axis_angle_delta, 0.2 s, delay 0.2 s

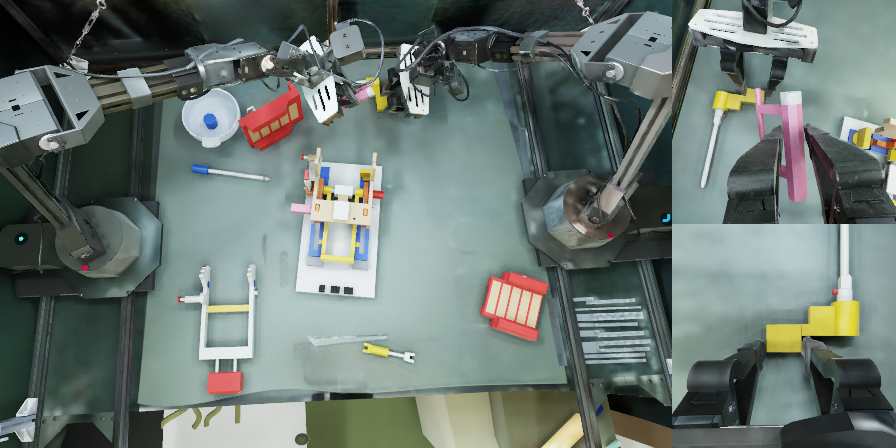R 294 -115 14, 6 37 -93, 100 1 7, 30. L 229 -33 148, 13 -67 -73, -98 -21 2, 16. Camera -204 20 861, 26 -1 -97, -6 -100 -1

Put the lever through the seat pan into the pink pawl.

right position: -1.2 -1.1 4.4; rotation: 0.05 0.87 -0.49 3.0; gripper: 0.0
left position: -5.2 -0.6 3.5; rotation: 0.59 0.05 -0.81 8.3; gripper: 0.0
